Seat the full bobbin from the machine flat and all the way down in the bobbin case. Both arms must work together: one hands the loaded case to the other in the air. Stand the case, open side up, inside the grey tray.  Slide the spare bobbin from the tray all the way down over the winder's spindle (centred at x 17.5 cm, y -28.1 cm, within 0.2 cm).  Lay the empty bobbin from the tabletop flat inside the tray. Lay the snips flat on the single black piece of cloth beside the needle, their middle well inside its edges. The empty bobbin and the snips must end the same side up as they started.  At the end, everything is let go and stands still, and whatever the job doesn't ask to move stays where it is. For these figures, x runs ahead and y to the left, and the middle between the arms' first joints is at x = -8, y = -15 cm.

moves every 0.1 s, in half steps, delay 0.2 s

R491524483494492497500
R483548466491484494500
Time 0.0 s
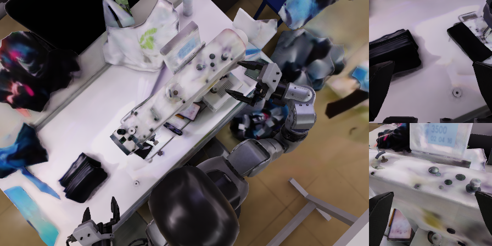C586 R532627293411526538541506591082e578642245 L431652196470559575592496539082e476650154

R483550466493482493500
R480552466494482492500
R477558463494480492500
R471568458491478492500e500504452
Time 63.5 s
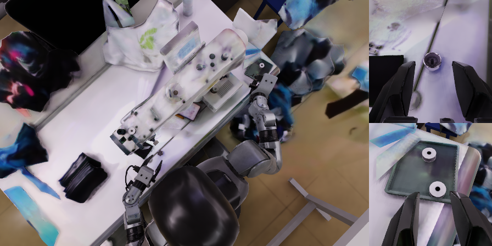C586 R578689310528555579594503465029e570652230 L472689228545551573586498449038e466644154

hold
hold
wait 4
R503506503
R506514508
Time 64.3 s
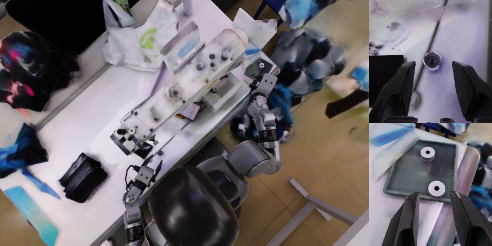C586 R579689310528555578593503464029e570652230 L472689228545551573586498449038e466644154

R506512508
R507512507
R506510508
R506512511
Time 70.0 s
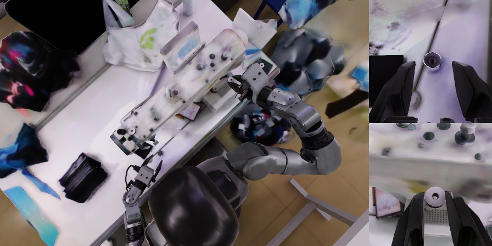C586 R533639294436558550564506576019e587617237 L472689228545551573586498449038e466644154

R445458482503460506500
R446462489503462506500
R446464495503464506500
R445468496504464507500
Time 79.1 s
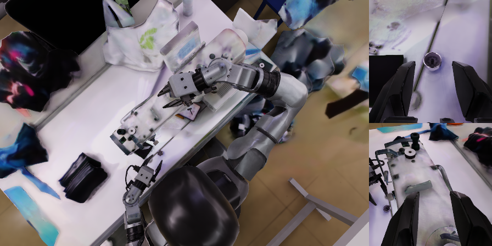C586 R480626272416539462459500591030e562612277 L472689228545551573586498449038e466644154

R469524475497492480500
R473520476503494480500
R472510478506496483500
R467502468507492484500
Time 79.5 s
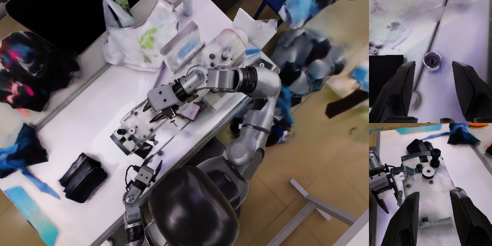C586 R472626263423542452448504586030e551616283 L472689228545551573586498449038e466644154

R474506478504496484500
R483504486501496490500
R487508490501498493500
R489512492
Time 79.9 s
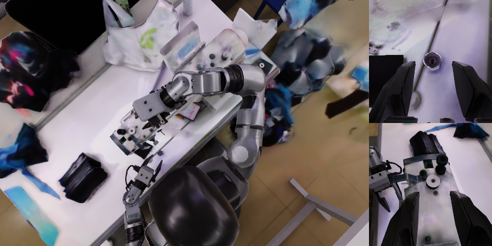C586 R467627258430552451445504583030e540614285 L472689228545551573586498449038e466644154

R489510492
R489508494503500500500
R490506493
R490508493
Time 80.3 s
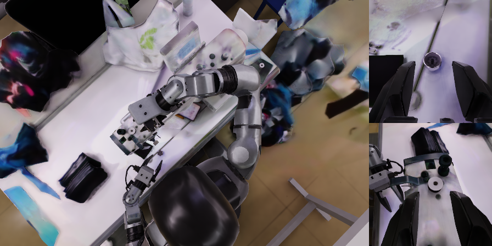C586 R465629256432554450444506583030e537614285 L472689228545551573586498449038e466644154

R490506493504500501500
R490504493
R493502496
R496498499
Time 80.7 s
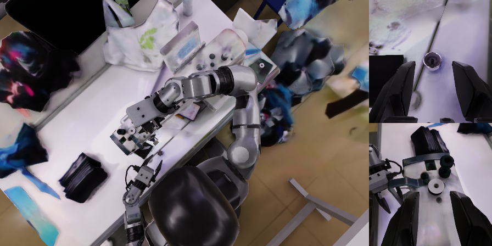C586 R464630255432554451444506583030e535615285 L472689228545551573586498449038e466644154

hold
R499496499
R499496499
R499496499
R499496499
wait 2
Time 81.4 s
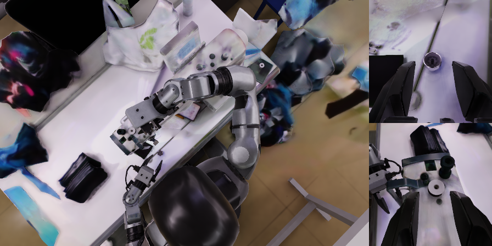C586 R463631255432555451444505583030e535615285 L472689228545551573586498449038e466644154

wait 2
R496504499 L501506501
R494508497497500500500 L501510504
R491510497 L503516506
R493510499496500499500 L504516504
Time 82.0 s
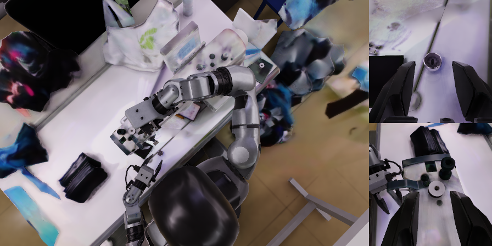C586 R463631254432554451444504583030e534615285 L472689228545551573586498449038e466645154

R492510500 L504514504
R493510501 L503514503
R494510500496500499500 L503512503
R494508500 L503512503
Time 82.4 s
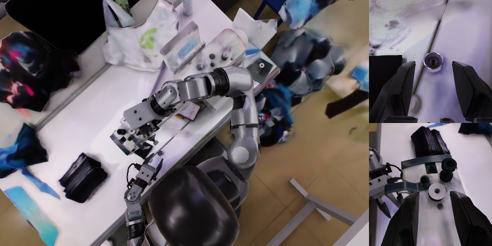C586 R461632254432554450444505582030e533616285 L472691229545551573586498449038e466647155

R494508500 L503510503
R494508500 L501510501
R496506501497502500500 L501508501
R496506501 L501508501
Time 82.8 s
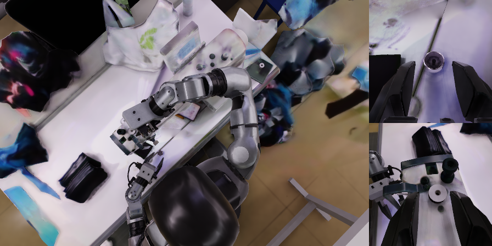C586 R461633253433554449443507582030e532617285 L473693230545551573586498449038e467648156

R496506501 L503508503
R496506499496500499500 L503510503
R496508501 L503510503
R496508501 L503510503
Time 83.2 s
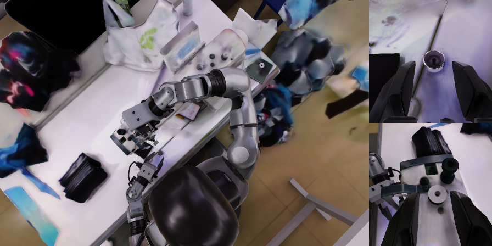C586 R460634253433553449444507582030e532618285 L473694231545551573586498449038e467649157

R494508500 L503508503
R496508499497500500500 L503508503
R497506500 L501508501
R499504501 L501506501
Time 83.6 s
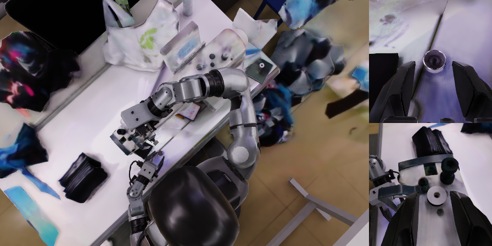C586 R459635253433553448444508582030e531618285 L473695231545551573586498449038e467650158

hold
hold
hold
hold
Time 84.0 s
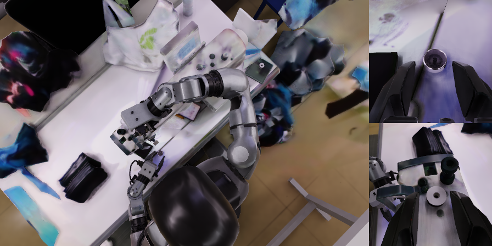C586 R459636253433553448444509582030e531619285 L473696231545551573586498449038e467650158

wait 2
R500502500497502500500 L500502500
R499504499 L500504500
R499502499497500500494 L500502500499500499494
R499498499499500501494 L500502500499500499494
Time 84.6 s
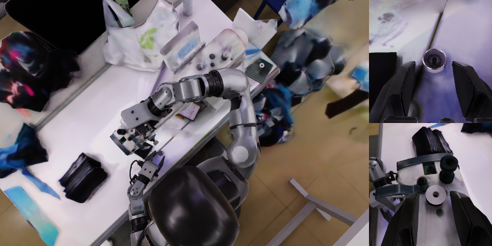C586 R459636253433553448444510582030e531619285 L473697231545551573586498449038e467651158

R500498500500500500488 L500500500497500500488
R501500499500500500488 L500500500500500500488
R500500500500500500488 L501498501500500500488
R500500500500500500489 L500498500500500500488
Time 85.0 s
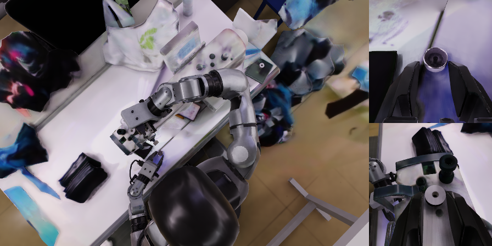C586 R459637253432552448444510582020e531620285 L473697231544552573586497449027e467651158

R500500500500500500494 L500500500500500500494
R500500500500500500494 L501500499500500500494
R500496500500500500494 L500496500500500500494
R500492500500500500504 L500492500500500500504
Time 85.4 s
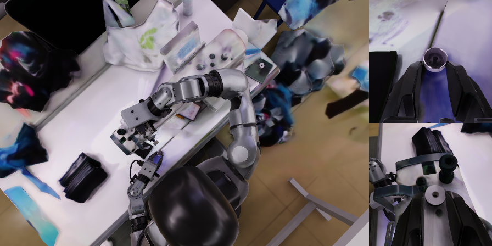C586 R459637253432552448444510582019e531620285 L473697231544552573586497449024e467651158

R500484500 L500484500
R501478499 L499478501
R500474500 L506478506
R501474501 L514478511
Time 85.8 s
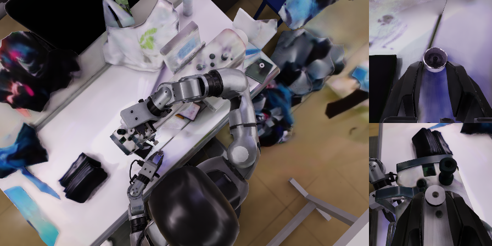C586 R459635253432552448444510582019e531619285 L474695232545552573586497449024e467650158

R501480501 L513486510500500500500
R501490501 L518490510
R501496501 L524494510
L530494513499502501500
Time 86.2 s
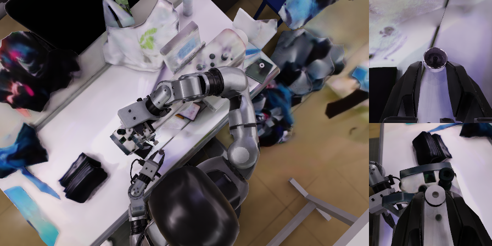C586 R459631253432552448444510582019e530617285 L476692233545552573586497449024e467649157

L531494514
L531494517
L533494515500502500500
L526494511
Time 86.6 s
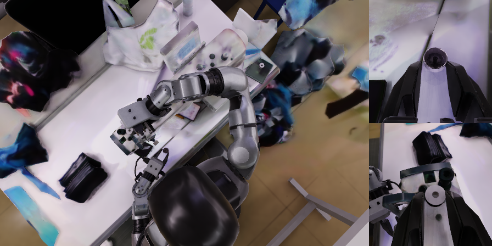C586 R459631253432552448444510583019e530616285 L480691235545552572586497449024e467650158

L526492511501504501500
L527490513
L530488515501504501500
L531488514500504503500
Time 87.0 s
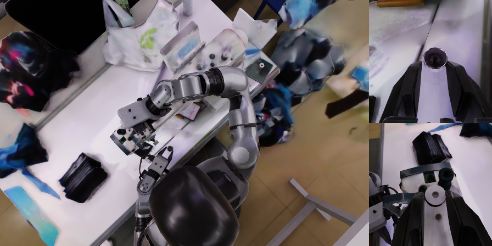C586 R459631253432552448444510583019e530616285 L484690237546552572585496448024e468652159

L531488514
L533488512501504501500
L530488513
L524492510500504500500
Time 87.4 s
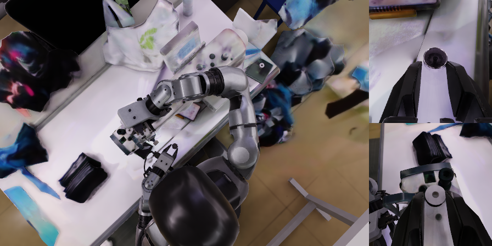C586 R459631253432552448444510583019e530616285 L489688239547552571584498446024e468654161

L521492510500506500500
L520494511500506500500
L521492513500506500500
L520494511500506500500
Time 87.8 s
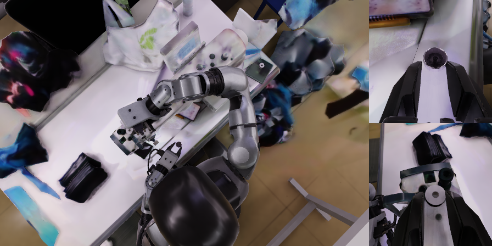C586 R459631253432552448444510583019e530616285 L493686242549552570583498444024e468656163

L518494510
L517494508500506500500
L517494508
L514494508
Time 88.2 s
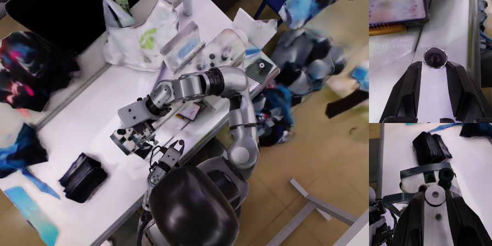C586 R459631253432552448444510583019e530616285 L496685244551552568581497442024e468658166

L513494507501504499500
L511494506
L511496506
L511496506500504500500
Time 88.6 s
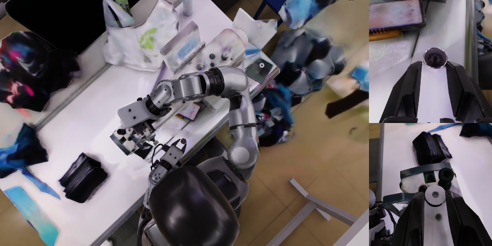C586 R459631253432552448444510583019e530616285 L498685245552552567580497440024e468659168

L510496507
L510494507
L511494506503504500500
L510494507
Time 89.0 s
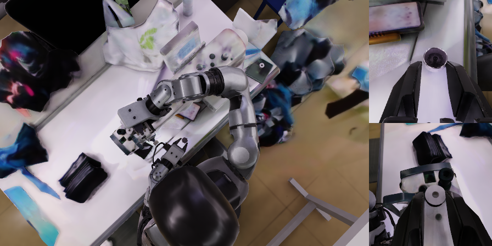C586 R459631253432552448444510583019e530616285 L499684245553553566579497439024e468660170

L510496507
L510496507
L509498506500504500500
L507496507
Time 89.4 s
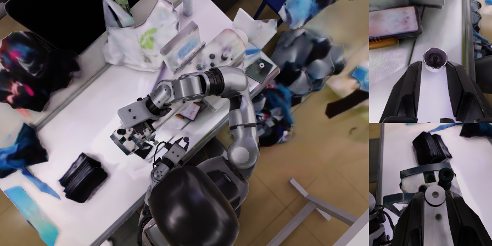C586 R459631253432552448444510583019e530616285 L501684246555552566578497438024e468660171

L509496506
L506500503
L504498501
L503498503
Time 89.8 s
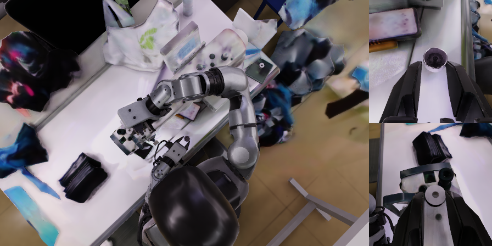C586 R459631253432552448444510583019e530616285 L501683247555552565577497437024e468661173

L503498503
L503498503
hold
hold
hold
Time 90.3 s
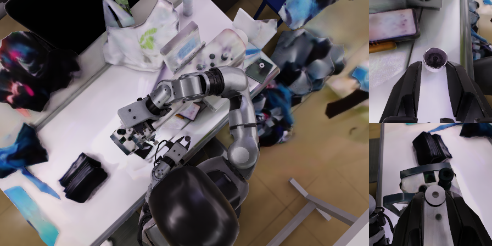C586 R459631253432552448444510583019e530616285 L502683247556552565577497437024e468661173

hold
R527494487493500507500
R554490477486500514500
R552486473487498516500
R553482466490492518500
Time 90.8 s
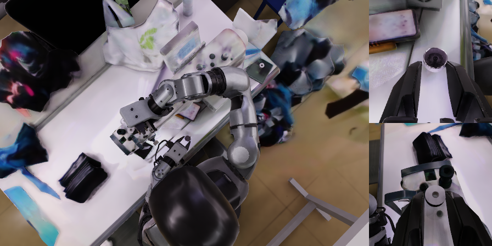C586 R461631253431550448446512583019e533617285 L502683247556552565577497436024e468661173

R563490470490492518500
R573496474489494517500
R573502474493490518500
R572506481497486517500
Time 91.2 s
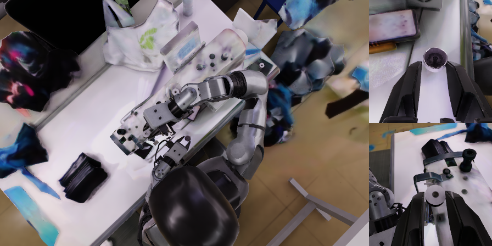C586 R471631251428542445445514582019e545621284 L502683247556552565577497436024e468661173

R564508490503488517500
R557516500510486515500
R557532505514486511500
R557542511517486508500
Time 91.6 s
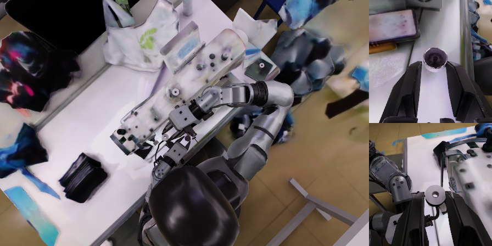C586 R485634248428533439440515579019e563623276 L502683247556552565577497436024e468661173

R551550514521486504500
R548560514521484498500
R545568514520484494500
R541576510517486491500
